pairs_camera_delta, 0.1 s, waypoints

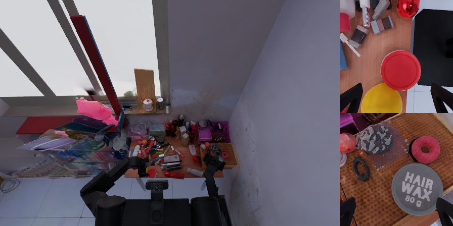R 340 354 1134, 37 3 93, 85 40 -35, 99. L -163 435 1142, 43 56 70, 7 76 -65, 85. Camera 1241, -2 -64 -77

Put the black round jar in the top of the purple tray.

R: position x=-71 y=-31 z=+9 rotation rx=+0.5 ry=-7.1 rz=-10.3 grip=+1 | L: position x=-59 y=-22 z=-13 rotation rx=+0.8 ry=-4.4 rz=-11.0 grip=+1
